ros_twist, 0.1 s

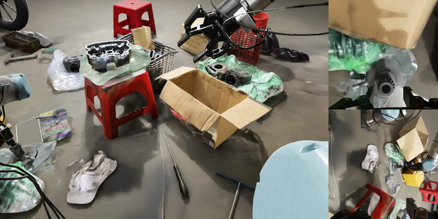R 415 -41 497, 0 71 -71, 0 71 71, 60. L 374 627 134, 0 0 -100, 49 87 0, 53. Camera -123 -3 759, 75 4 -66, 5 -100 1

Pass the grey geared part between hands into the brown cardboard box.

right_twist: {linear: {x: 0.000, y: 0.000, z: 0.000}, angular: {x: 0.00, y: 0.00, z: 0.00}}
right_gripper: {position: 0.060}
left_twist: {linear: {x: 0.006, y: -0.008, z: -0.051}, angular: {x: 0.00, y: 0.00, z: 0.00}}
left_gripper: {position: 0.053}
